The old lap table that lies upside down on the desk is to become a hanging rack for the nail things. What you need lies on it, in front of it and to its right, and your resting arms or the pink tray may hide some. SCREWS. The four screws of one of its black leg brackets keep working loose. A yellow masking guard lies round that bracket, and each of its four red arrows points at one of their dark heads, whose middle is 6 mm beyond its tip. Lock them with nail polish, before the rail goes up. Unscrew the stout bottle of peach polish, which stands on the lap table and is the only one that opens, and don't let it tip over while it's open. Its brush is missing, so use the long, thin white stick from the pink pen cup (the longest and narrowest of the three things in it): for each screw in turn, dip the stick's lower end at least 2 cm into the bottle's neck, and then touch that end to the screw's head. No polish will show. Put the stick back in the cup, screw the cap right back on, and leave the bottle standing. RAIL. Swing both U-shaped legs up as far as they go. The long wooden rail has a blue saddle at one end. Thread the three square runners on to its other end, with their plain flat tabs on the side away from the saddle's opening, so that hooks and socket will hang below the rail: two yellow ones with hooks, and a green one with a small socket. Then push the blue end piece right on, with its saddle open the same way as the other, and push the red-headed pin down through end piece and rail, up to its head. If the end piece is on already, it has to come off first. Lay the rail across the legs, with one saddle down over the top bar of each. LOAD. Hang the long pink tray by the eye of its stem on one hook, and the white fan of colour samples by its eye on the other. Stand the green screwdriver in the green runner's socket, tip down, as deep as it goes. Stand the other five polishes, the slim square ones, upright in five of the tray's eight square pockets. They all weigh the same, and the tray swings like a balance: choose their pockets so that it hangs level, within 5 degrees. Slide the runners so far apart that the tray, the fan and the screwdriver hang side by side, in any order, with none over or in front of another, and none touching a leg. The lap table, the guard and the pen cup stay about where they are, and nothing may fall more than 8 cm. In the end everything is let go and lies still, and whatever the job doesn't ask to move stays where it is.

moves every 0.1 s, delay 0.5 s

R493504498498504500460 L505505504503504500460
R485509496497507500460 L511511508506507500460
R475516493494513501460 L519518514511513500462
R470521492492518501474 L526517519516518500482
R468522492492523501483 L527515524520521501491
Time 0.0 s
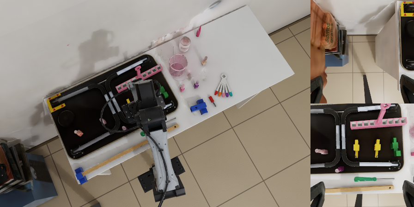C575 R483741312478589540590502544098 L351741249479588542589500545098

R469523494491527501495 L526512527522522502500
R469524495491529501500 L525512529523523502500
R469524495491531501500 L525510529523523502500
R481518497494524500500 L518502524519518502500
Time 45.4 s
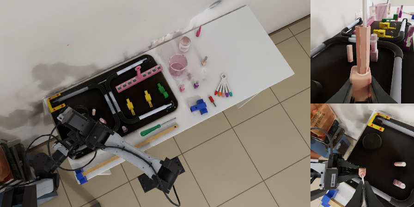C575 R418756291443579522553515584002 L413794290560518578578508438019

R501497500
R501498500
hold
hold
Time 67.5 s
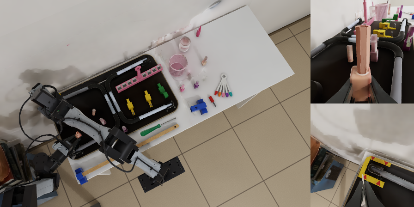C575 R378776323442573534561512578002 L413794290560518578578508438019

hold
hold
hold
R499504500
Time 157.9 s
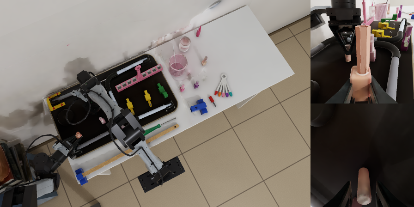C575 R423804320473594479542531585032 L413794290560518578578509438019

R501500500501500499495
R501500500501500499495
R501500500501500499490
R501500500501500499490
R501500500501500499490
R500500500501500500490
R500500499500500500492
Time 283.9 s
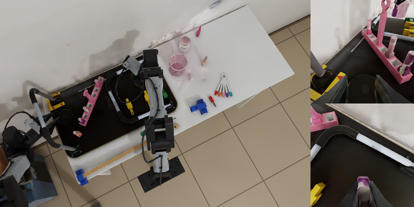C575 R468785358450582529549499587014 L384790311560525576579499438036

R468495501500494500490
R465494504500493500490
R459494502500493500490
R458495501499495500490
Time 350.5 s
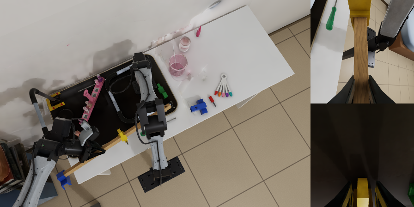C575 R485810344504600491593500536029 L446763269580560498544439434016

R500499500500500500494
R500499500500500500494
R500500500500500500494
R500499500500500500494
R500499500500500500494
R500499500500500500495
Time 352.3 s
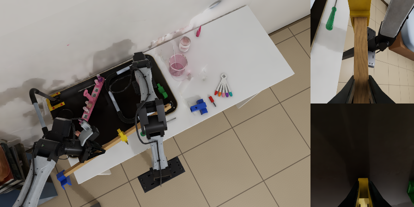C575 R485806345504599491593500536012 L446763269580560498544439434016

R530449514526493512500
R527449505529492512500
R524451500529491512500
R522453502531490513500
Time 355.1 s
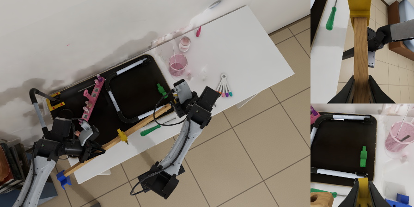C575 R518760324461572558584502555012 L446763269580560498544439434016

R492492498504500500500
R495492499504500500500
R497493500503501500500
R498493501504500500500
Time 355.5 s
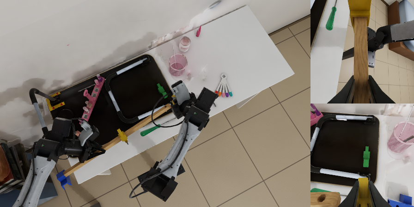C575 R515759323460571557583502556012 L446763269580560498544439434016

R498493501504500500500
R498493501504500499500
R498493501504500499500
R498494502
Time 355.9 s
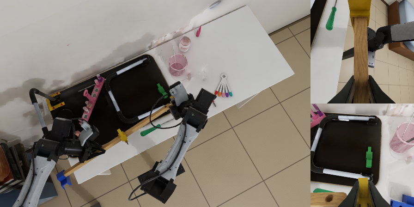C575 R514759323460571557583502556012 L446763269580560498544439434016

R498497502
R499499502
hold
hold
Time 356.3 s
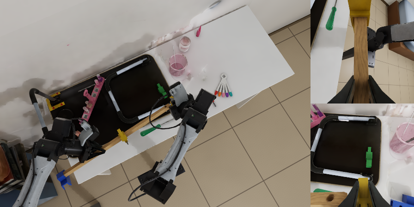C575 R514758322460570559583501555012 L446763269580560498544439434016

hold
R498500500
R498499500
R497499499
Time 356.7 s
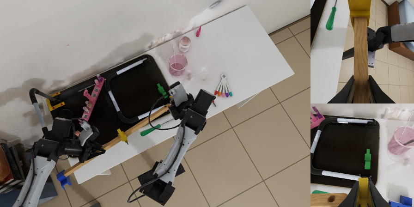C575 R514757323461570560583499555012 L446763269580560498544439434016

R497498499
R497498498
R498499498
R498499497
R497500496
R496500496
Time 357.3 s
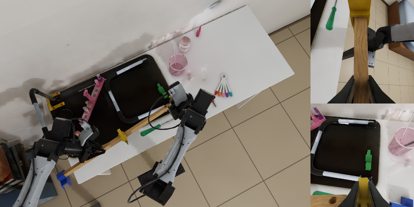C575 R513757323460569560583500556012 L446763269580560498544439434016

R497499496
R497499497
R498500497
R498500498
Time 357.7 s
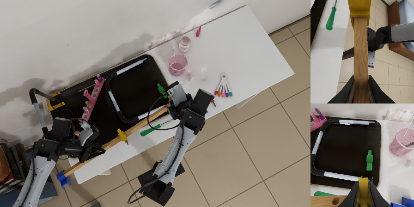C575 R512757322459569560583500556012 L446763269580560498544439434016

hold
hold
hold
hold
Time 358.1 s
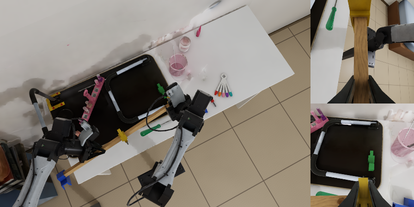C575 R511757322459569560583500556012 L446763269580560498544439434016

hold
hold
hold
hold
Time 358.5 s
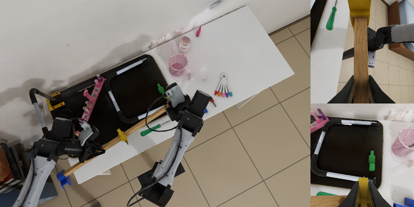C575 R511757322459569560583500556012 L446763269580560498544439434016

hold
hold
hold
hold
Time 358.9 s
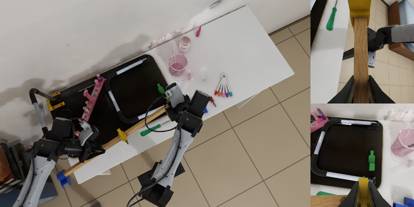C575 R511757321460569560583500556012 L446763270580560498544439434016

R497501497
R493500495
R484501488498500502500
R478500484496500505500
R473501480496500505500
R471501479496501504500
R471502479497502503500
R474501480498503502500
R477502483498504501500
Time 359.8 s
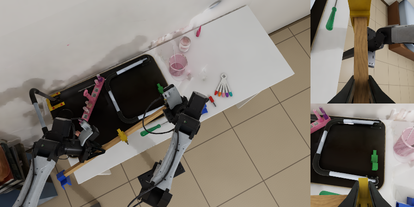C575 R505757318459569559582501557012 L446763269580560498544439434016

R480502486498505500500
R483502489499505500500
R485501491499506500500
R486501492499506500500
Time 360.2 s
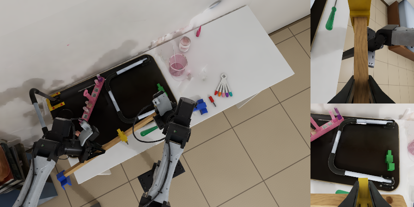C575 R496757311456569557581504558012 L446763269580559497543438434016

R486500493500506500500
R487501494500506500500
R489500496500506500500
R494500499500506500500
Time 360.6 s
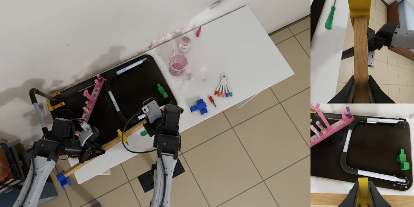C575 R486757304456570556581504559012 L446763269580559497543438434016

R496499501501505500500
R497499502501504500500 L499501502
R496498502502503499500 L499500502
R495498502502502499500 L499500502
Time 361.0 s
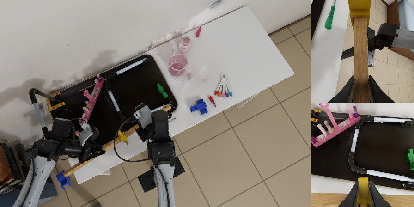C575 R481757300456570556581504559012 L446763269580559497543438434016

R495497501503502499500
R495497502503501499500
R497497502503502499500
R499497504502502500500
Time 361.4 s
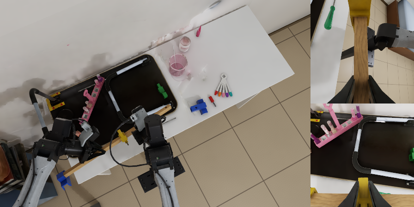C575 R478757298457570557582504557012 L447763269580559497543438434016

R501497505502502500500
R501497505
R501497505
R501497505
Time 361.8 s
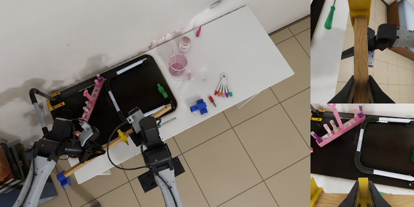C575 R476757297457570557581502558012 L447763269580559497543438435016

R501498505
R501498504
R501499504
R501499503
R501499502
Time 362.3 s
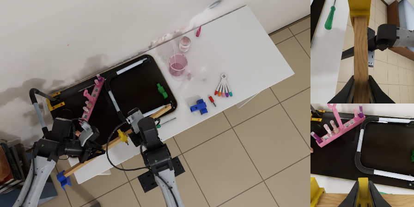C575 R476757297457569558582502558012 L447763269580560497543439434016

hold
hold
hold
hold
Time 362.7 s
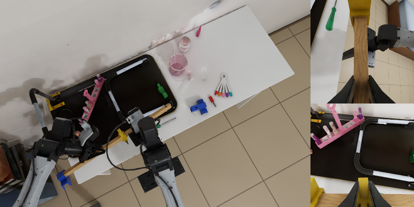C575 R476756298458569559582502557012 L446763269580560498544439434016

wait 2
R500500500500500500519
R500500500500500500519
R500500500500500500512
L502500499
L502500499
L502499499
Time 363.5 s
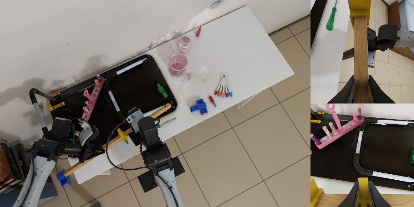C575 R476756298458569559582501557018 L446763270580560498544439434016

R504494495 L502500499
R508489491 L502500499
R511483485 L502500499
R511480480 L502500499
R506484481498497500500 L502500499
R502489483497496500500 L502500499
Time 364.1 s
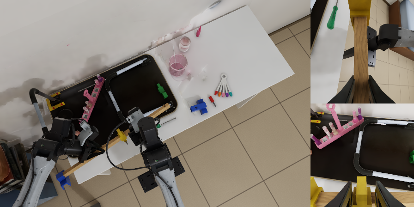C575 R477756298458569559583501556030 L446763269580561498545439435016

R499492485496496500500 L503506499504501501490
R500492488496497500500 L503513498508502504490
R499495491497497500500 L503523497514503507490
R498500492497497500500 L502526498520503511490
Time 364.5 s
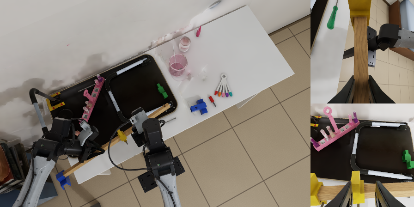C575 R481750296460567563584500554030 L446763269580561498545439435016

R498503493496497500500 L500524500525503513490
R498503493497497500500 L499522505528503513490
R498502494497497500500 L498521509527502512490
R497501494498497500500 L498520511526501512490
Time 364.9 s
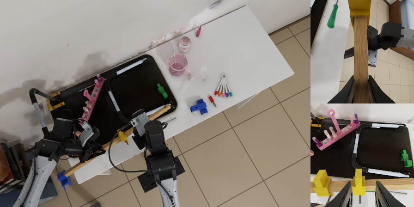C575 R481746294459567562584500555030 L447769268579562497545440434016

R501509506495499497500 L498518512524501511490
R505518518492501494500 L498516513522500510490
R508526529489502491500 L498510514519500507490
R510529534488502489500 L497506514516499505490
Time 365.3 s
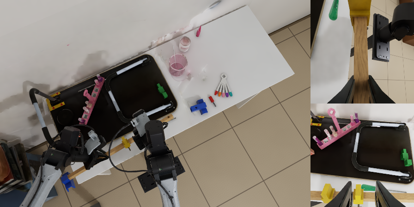C575 R481747293459568560583500556030 L448780264571570505546458422016

R512526533490502489500 L497502513514499504490
R513522534492503488500 L498498512512498503490
R514521535493503488500 L498494510510499502490
R513518533494503488500 L498492510509499502490
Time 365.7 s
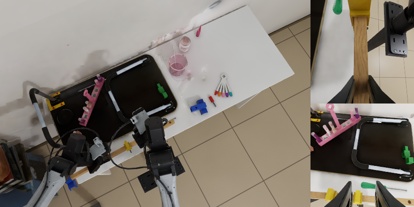C575 R482751297462575554583502556030 L448788263566574511547470417016

R514520534493503488500 L498491509508499502490
R515522534492503487500 L497492508508498502490
R515521532493503487500 L497491508508498502490
R515523532492503487500 L498493507507499501490
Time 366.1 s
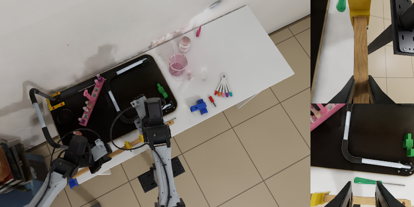C575 R485763309473588539584502554030 L448790265565575514547475415016

R516523533491503487500 L499496505504499501490
R516523533491504487500 L499501502
R517525531490504486500 L499502500
R517526528489503486500
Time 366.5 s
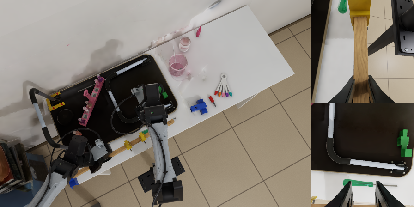C575 R488771319483594529585499552030 L448789266564574518548479415016

R517526527488503486500
R518528527487504486500
R518529524486504486500
R519527521486504487500
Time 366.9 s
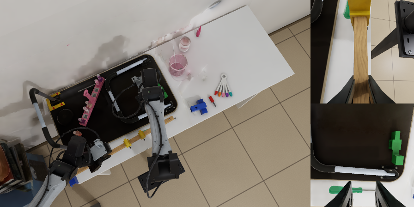C575 R491778331494598520586495550030 L447788267564574521549482415016

R518524517488503489500
R517520511490503491500
R515516506492502492500
R513514503493502493500
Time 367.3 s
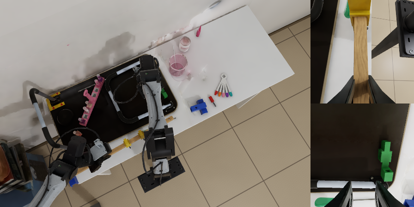C575 R493786342503599511587492549030 L447788267564574521549482415016

R511512502493502494500
R510512501493502495500
R509511499494501495500
R509510497494501495500
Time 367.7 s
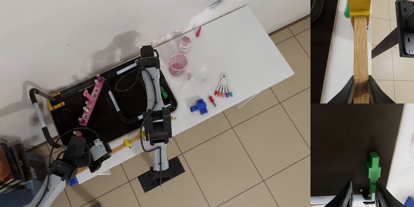C575 R496793350510599504587490548030 L447788267564574521549482415016

R509509496494501496500
R509509498495501496500
R509509497495501496500
R508508495495500496500
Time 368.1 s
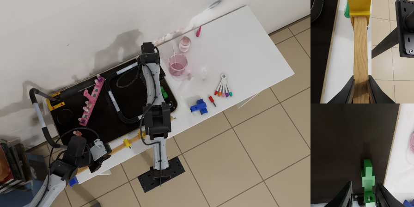C575 R497796354512599502587489548030 L447788267564574521549482415016

R506506494495500496500
R506505493495500497500
R506505492495500497500
R506506491495500497500
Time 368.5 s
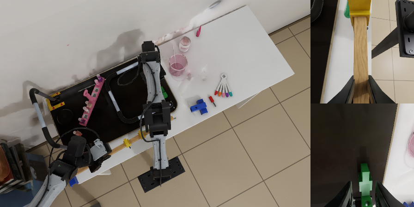C575 R498797355512599502587488547030 L447788267564574521549482415016

R506506491495500497500
R506506492495500497500
R504505493496500497500
R503503495497500498500
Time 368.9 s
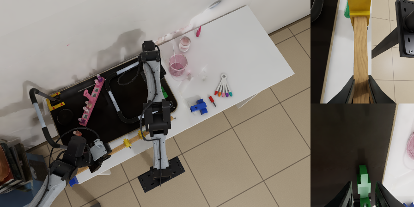C575 R498797356513599502587488547030 L447788267564574521549482415016

R501500498
hold
hold
hold
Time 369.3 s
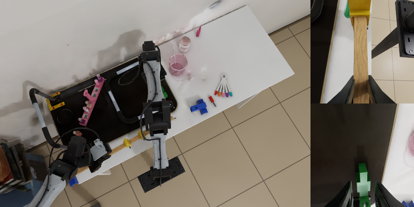C575 R500799354515599498587488548030 L447788267564574521549482415016

hold
hold
hold
hold
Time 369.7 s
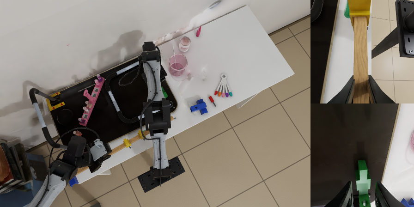C575 R500799353516599497587488548030 L447788267564574521549482415016

hold
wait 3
R501509500
R502516499
R503522499
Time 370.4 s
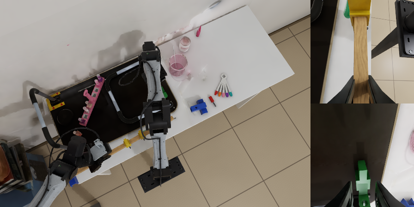C575 R500799354516599497587487548030 L447788267564574521549482415016

R503518499
R503514503
R504513504
R504514503
R504515501
R504515500
R504515500
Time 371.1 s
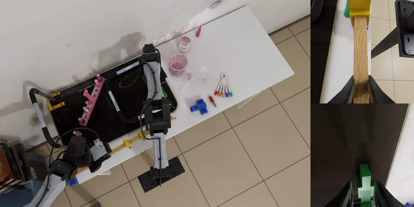C575 R500804353516599496587488548030 L447788267564574521549482415016

R504514501
R503511501
R503508501
R502506500
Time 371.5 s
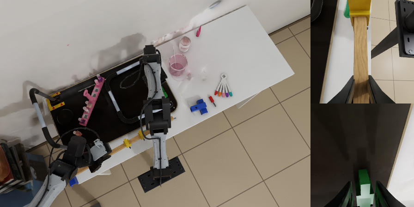C575 R501807353516599497587488548030 L447788267564574521549482415016

R502505500
R502505499
R502505499
R502505499
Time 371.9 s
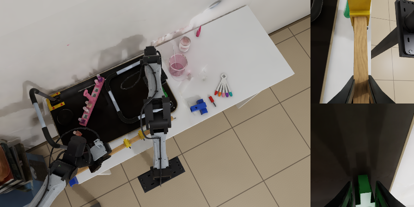C575 R501809353516599497587487548030 L447788267564574521549482415016

R502502500
hold
hold
hold
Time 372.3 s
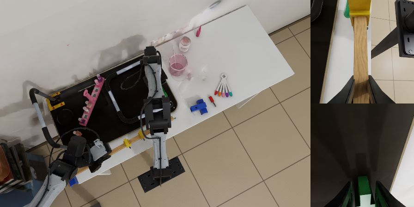C575 R501809353516599497587487548030 L447788267564574521549482415016

hold
R499500499500500500495
R500500499500500500495
R500500500500500500494
